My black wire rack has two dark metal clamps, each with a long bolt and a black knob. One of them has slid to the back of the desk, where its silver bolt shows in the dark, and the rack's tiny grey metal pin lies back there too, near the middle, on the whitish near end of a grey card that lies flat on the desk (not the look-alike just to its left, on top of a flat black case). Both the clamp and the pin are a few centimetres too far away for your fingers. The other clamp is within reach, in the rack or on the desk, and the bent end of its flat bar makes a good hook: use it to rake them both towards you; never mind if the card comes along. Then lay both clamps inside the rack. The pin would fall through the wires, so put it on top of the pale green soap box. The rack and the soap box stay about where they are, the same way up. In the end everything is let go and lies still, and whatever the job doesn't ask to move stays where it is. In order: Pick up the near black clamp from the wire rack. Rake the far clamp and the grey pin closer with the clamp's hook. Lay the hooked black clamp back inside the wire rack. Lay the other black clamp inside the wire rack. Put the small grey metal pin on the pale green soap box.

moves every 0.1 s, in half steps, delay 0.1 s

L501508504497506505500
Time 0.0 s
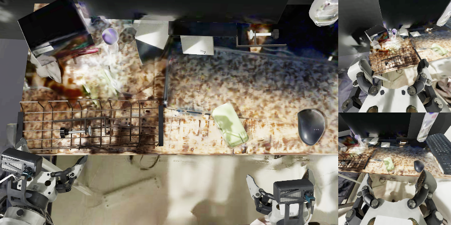C573 R560714289490530595600502510121e578684152 L443707300522528593597500477121e414683163

L501516510491512509500
L498522516488520516493
L499526520486524518493
L495528523487524520491
L497526523487524520494
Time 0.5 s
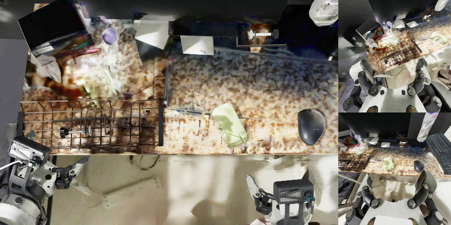C573 R560714289490530595600502510121e578684152 L444713302532541585592507462114e406685171

L495528525487526520492
L495528525486526518494
L495528525485524520492
L497528525485524520494
L501526524486526518492
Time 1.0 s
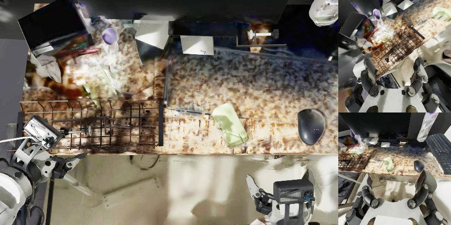C573 R560714289490530595600502510121e578684152 L444721307542559569578515440102e395687187

L499530522484526518494
L499530522485526520492
L501528524487526520494
L501528524484526518492
L499530524484526518495
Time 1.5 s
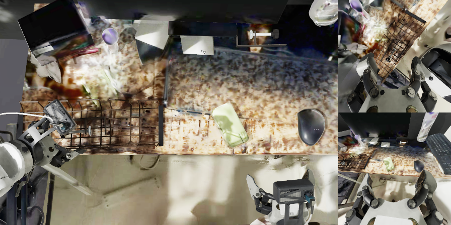C573 R560714289490530595600502510121e578684152 L444730312545576546557516419088e389686209

L497528525487526520492
L499528522485526520494
L501528524484526518492
L502528526484524518495e500472585
L503530524484524518492e502466583
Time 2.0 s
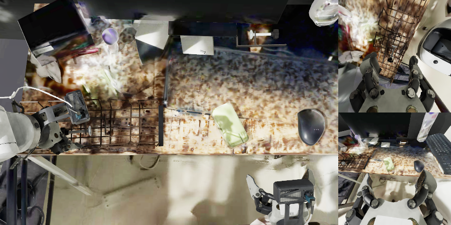C573 R560714289490530595600502510121e578684152 L444737316540588526536511407078e390684226

L495526521487524520494
L498516514491516511500
L502512512493512507495
L499516510493512509495e500470542
L504514512493510509500e496464545
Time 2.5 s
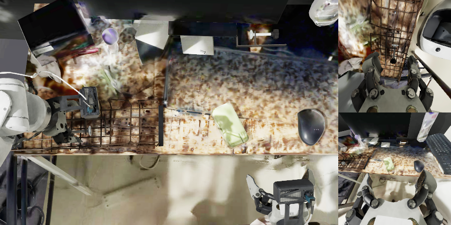C573 R560714289490530595600502510121e578684152 L445743320533594510518505402068e392679241

L493512509493510511500
L497508506497508506500
L501508506497508505500
L501510506493510507500e505472534
L501508506495506505500e499466535
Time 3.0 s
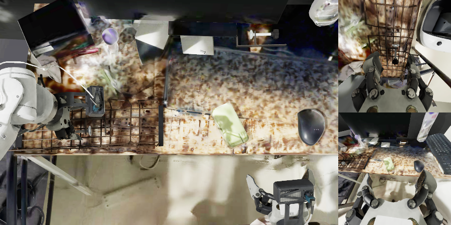C573 R560714289490530595600502510121e578684152 L445746321527596503509500400067e393674248

L495502507
L494502503
hold
hold
hold
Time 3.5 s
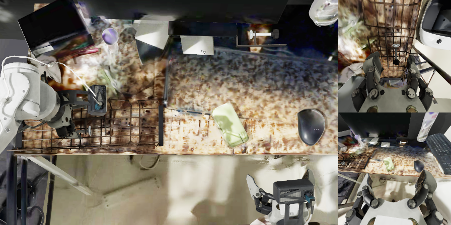C573 R560714289490530595600502510121e578684152 L444746322526597502509500400067e394671252

hold
L504518501
L508536503
L512546498
L510542497e508494513
L510536497e503484518
L500526502
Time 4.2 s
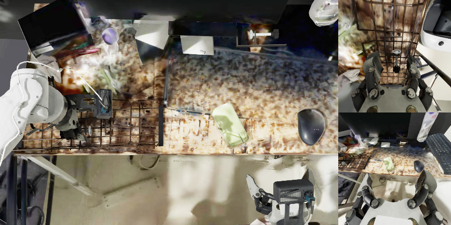C573 R560714289490530595600502510121e578684152 L446756323527596502509500400067e396672253

L500516502
L504514499
L504514499e500486512
L504516499e500482514
L498514502
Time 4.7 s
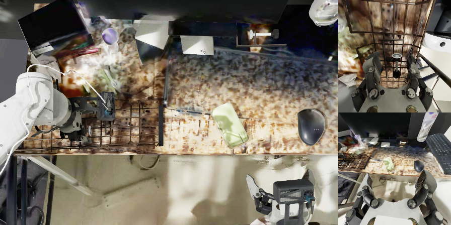C573 R560714289490530595600502510121e578684152 L447759323527596502509500400067e397671256

L500514502
L506510499
L502506500
Le497490506
L502502498500498500460e497488506
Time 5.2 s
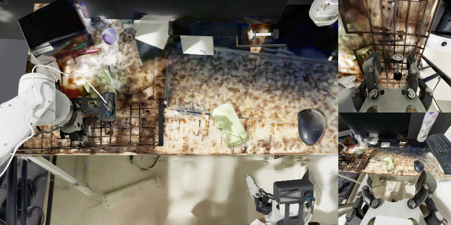C573 R560714289490530595600502510121e578684152 L448762323526596502509500400067e398670257

L498500500500498502460
L498500498500500502460
L500500498500500500460
L500500498500500500460
L500500498500500500460
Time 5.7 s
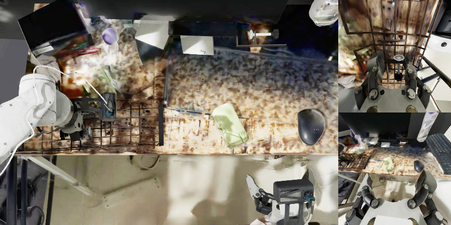C573 R560714289490530595600502510121e578684152 L447762323526597503510500400050e398668258

hold
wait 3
L500478500
L500454500
L503418506
L505396509
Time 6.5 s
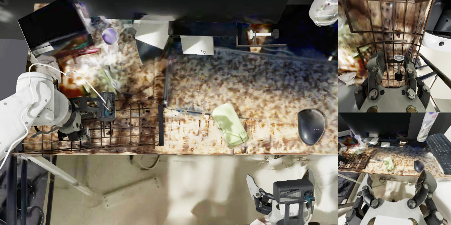C573 R560714289490530595600502510121e578684152 L447756322525597501510499400050e395666257

L524414515502484498490
L543440516501470496490e496476513
L554472511499468496490e510492513
L548490511500468498490
L553500507497466496490
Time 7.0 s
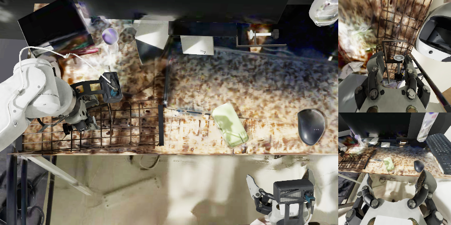C573 R560714289490530595600502510121e578684152 L456741325526596507534498406050e394662259

L556500508497466496490
L556500508497466496490
L556500508499466494490
L554500509499464494490
L556500508497464494490
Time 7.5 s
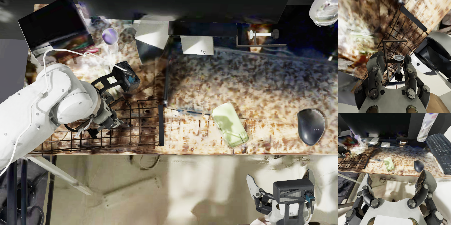C573 R560714289490530595600502510121e578684152 L467742327525596514560496420050e400666261

L556498508497466494490
L554498509497466496490
L554500509497464496490
L554500509497464496490
L552500509497466496490
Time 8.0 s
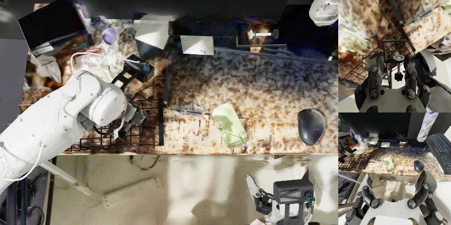C573 R560714289490530595600502510121e578684152 L481742329523595520583492445050e410670263

L554500511499466494490
L554500511499464494490
L554502509497464496490
L554500511497464496490
L554500511497464496490
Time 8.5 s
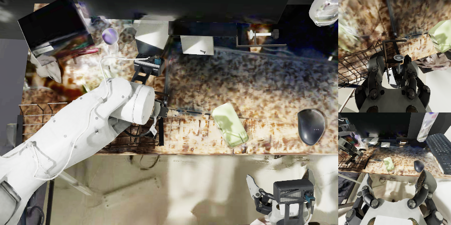C573 R560714289490530595600502510121e578684152 L495743331517595525597488479050e424675264

L552500511497464496490
L554500509499464494490e569518490
L552502511499464494490e575518485
L555508504495464495490
L541532504495472497490
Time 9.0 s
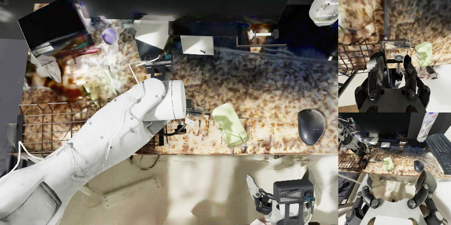C573 R560714289490530595600502510121e578684152 L506744333512595528598485508050e439677263

L529548504498482498490
L512542498498490498490
L507534495
L502532500
L502532498e524508484
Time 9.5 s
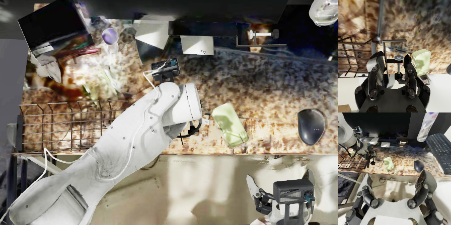C573 R560714289490530595600502510121e578684152 L511754334510595529597484519050e451679260

L502522500e522506487
L505520495
L502516498
L500514500
L502514500
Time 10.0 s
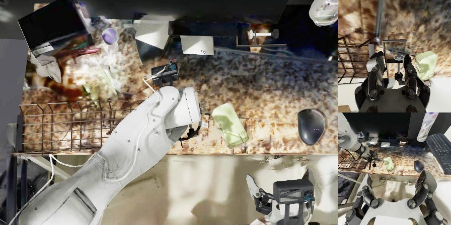C573 R560714289490530595600502510121e578684152 L511759334510595529597484520050e454679258

L502514500
L504512499
L502506500
hold
L502498502500498500518
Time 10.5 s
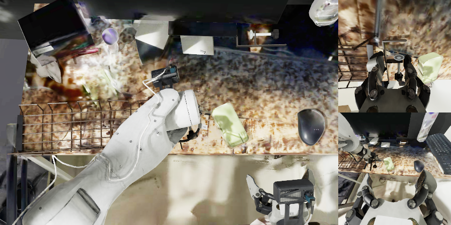C573 R560714289490530595600502510121e578684152 L511762334510595528597484520050e456679258

L502498502500498500518
L504496501500500498515
hold
hold
hold
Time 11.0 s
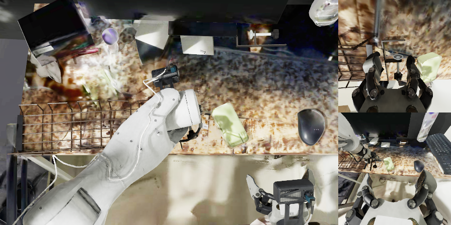C573 R560714289490530595600502510121e578685152 L511761334510595528597484520066e455679258

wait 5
R485512508496500499495 L498476500
R470524514494498497495 L496454501
R455530523492496497489 L479444497506508503500
R449536525491496495491 L462446487510516503500
R451530525493496495494 L457454484510518503500
R449534525491496495490 L449468481511520505500e426528478
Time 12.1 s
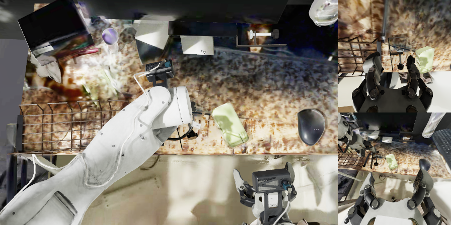C573 R550722294490538592599498512109e575691160 L505749332512594531598484512066e441683257

R448536530489498495491 L442476478513522504500e425530466
R446536530490498497494 L440486474510520501500
R444534530492496497490 L438484476510522503500
R443536528491496495491 L436482475510522503500
R447536528489496495495 L438482474512522502500
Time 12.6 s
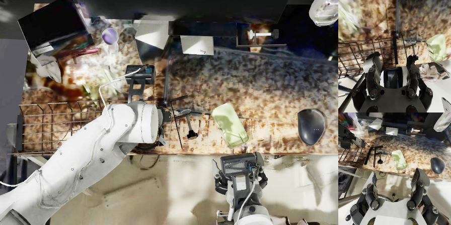C573 R537733300490547588599494515093e569699171 L489743327517591538599486490066e420687250

R445536528489496495490 L438484474513522504500e429506455
R446536530491496493491 L436482475513522504500e431502455
R445536528491496495494 L438484474510520503500
R451532525491498495491 L436482477510520503500
R453530525491498495492 L434480477510522503500
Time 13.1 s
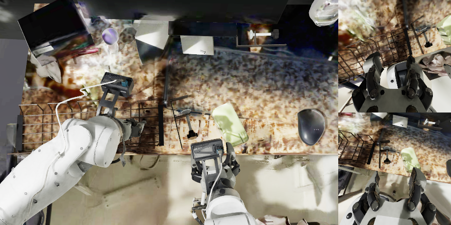C573 R525742307490556583598490518081e562705182 L474738321522587543595491469066e401685240

R453528523492496497495 L436482477510520503500
R466520519494498497500 L440484478510518503500
R478512513 L451486481508516503500
R485508508498498498500 L458490486506512503500
R487508506 L466492489506510503500
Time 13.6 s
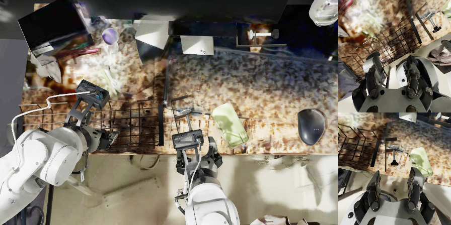C573 R518748310491560579597489520076e557707189 L460734316528584546588496454066e387679232

R489506506 L472494490504508501500
R492502503 L487496494
R496498503 L487498496502504502500
L489496495504506501500
L485496496
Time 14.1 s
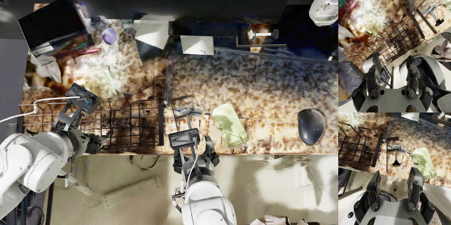C573 R516749311490561579597489521076e556707190 L455732314530583547586499448066e382675228

L487496494502504500500
L487498496502506500500
L485498496502504500500
L490498497
L496500499
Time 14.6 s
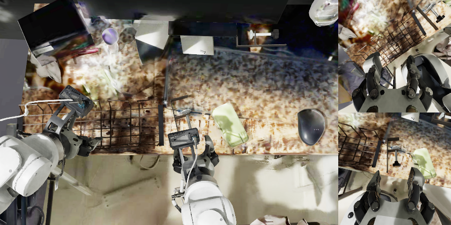C573 R516748311490560579597489521076e556707190 L452732313531582548584500446066e379672226

hold
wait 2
R499514510498498500500
R499528520
R501532524
R501530522
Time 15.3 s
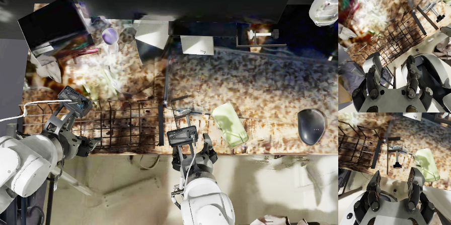C573 R515752313489561579597489522076e555707192 L452732313531582548584500446066e378672226

R501524518500498500500
R502520514
R503514510
R503512508
R501512508
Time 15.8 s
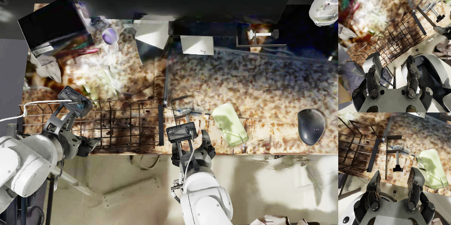C573 R515757317489561579597489523076e554707196 L452732313531582548584500446066e378672226

R501512510
R501512510
R501510508
R503506504
R502502502
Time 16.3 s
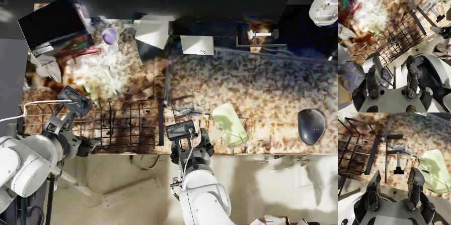C573 R514760319489561579597489523076e553707198 L452732313531582548584500446066e378672226

R504500501500500500460
R504500501500500500460
R504500501500502500460
R504500501500502500460
R502500502500500500460
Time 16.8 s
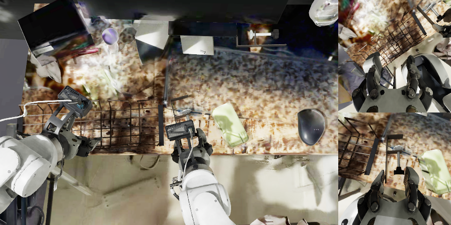C573 R514760319489561579597489523053e553707198 L452732313531582548584500446066e378672226

R502500500500500500460
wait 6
R504480501
R504460501
R525446523497504510490
R548446542493508519490
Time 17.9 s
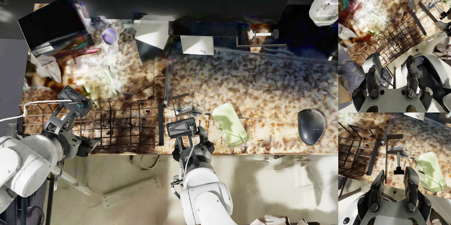C573 R515755319488562578597491523053e554707199 L452732313531582548584500446066e378672226

R564458556495512519490
R562474556496510517490
R560490550492510517490
R543494536496508513490
R542490539496508513490
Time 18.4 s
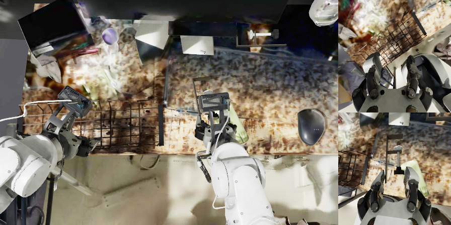C573 R530748331484564575599509514053e556707207 L452732313531582548584500446066e378672226

R546494542492508517490
R560488554495510519490
R540490537498506512490
R541492535495506511490
R546492542492508517490
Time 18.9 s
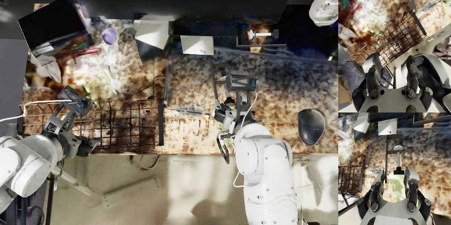C573 R539748340478566572597523508053e558705216 L452732313531582548584500446066e378672226

R562486554493510519490
R542490537496506513490
R542490537495508511490
R546492542494508517490
R560486552495510519490
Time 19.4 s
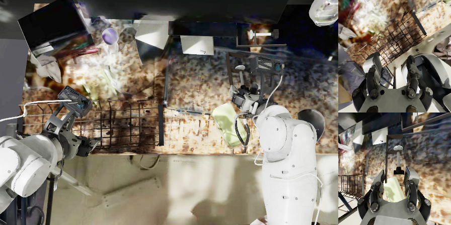C573 R550746349474567570593536500053e560702226 L452732313531582548584500446066e378672226

R543490536496506513490
R535490531495506511490
R535492531494506513490
R539490535496506513490
R532490530497504510490
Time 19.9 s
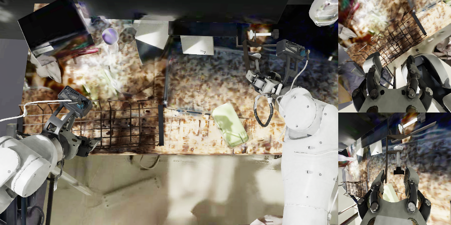C573 R561745358470567568587548492053e565696238 L452732313531582548584500446066e378672226

R523492523497504508490
R514492514
R510492513501502504490
R512496510499502504490
R514494512499502504490
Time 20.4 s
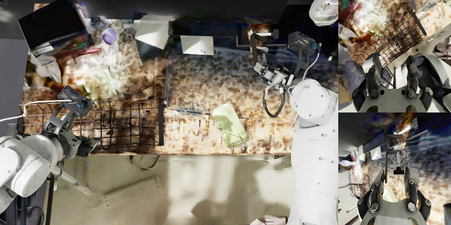C573 R565744362468567568585552489053e567692243 L452732313531582548584500446066e378672226

R512492514499502504490
R512494512499502504490
R512494512501502504490
R509494509
R505494505
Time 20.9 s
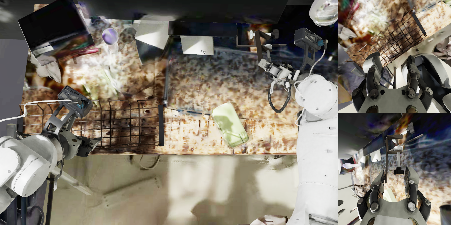C573 R568744364467566567583554487053e569689246 L452732313531582548584500446066e378672226

R503496504
R501496504
R501496504
R501494504
R500494502
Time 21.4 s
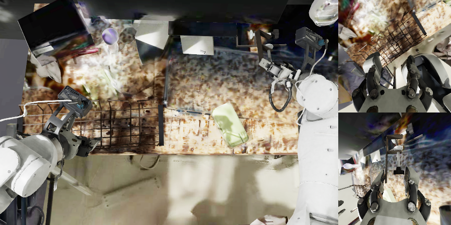C573 R568744364467566567583554487053e569689247 L452732313531582548584500446066e378672226

R500494502
hold
hold
hold
R496520503503502504490
R493538507505504505490
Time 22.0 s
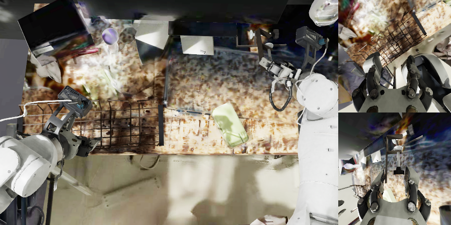C573 R568744365467565569583555487053e569689246 L452732313531582548584500446066e378672226

R495542493
R495530480
R499516464
R499508450
R499504437
